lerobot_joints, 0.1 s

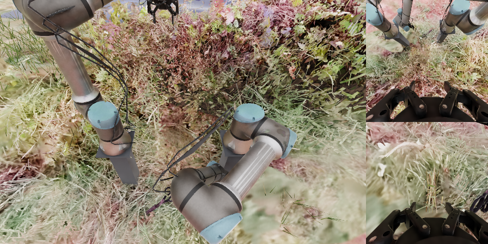R joints 224 -2 135 -223 -102 154, -233 -183 309, 15 14 -98, 33 93 18, 87. L joints 44 -91 76 -75 -90 -41, 424 63 1099, 0 0 -100, 9 100 0, 84. Camera -554 -6 1437, 68 -3 -74, -2 -100 1
{"right_j1.pos": 223.8, "right_j2.pos": -1.9, "right_j3.pos": 135.3, "right_j4.pos": -223.3, "right_j5.pos": -101.6, "right_j6.pos": 153.8, "right_grip.pos": 99, "left_j1.pos": 44.1, "left_j2.pos": -90.7, "left_j3.pos": 76.1, "left_j4.pos": -75.2, "left_j5.pos": -90.0, "left_j6.pos": -40.8, "left_grip.pos": 96}

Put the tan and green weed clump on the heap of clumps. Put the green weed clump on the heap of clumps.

{"right_j1.pos": 223.8, "right_j2.pos": -1.9, "right_j3.pos": 135.3, "right_j4.pos": -223.3, "right_j5.pos": -101.6, "right_j6.pos": 153.8, "right_grip.pos": 100, "left_j1.pos": 44.4, "left_j2.pos": -90.6, "left_j3.pos": 75.5, "left_j4.pos": -74.7, "left_j5.pos": -89.9, "left_j6.pos": -40.5, "left_grip.pos": 96}
